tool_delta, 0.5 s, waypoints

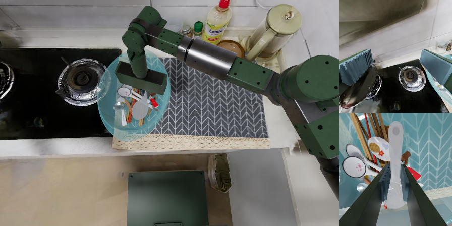R -71 602 260, 0 100 -1, 96 0 -29, 17. L -366 263 220, -5 36 93, 95 31 -7, 86. Camera 682, 3 96 29, 100 -3 0

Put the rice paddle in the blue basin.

R499500505500500500515 L500500500
